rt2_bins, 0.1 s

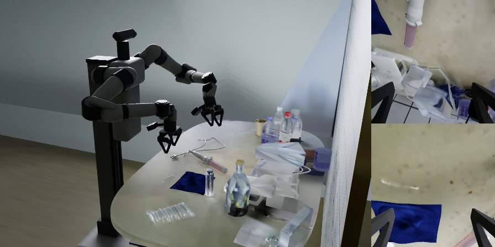R 299 -186 123, -1 0 -100, 3 100 0, 90. L 454 38 179, 37 -36 -86, 20 93 -31, 89. Camera 888 -1669 821, -31 89 -34, 95 33 0

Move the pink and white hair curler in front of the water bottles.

0 128 128 128 128 128 128 2 121 122 120 134 128 119 2
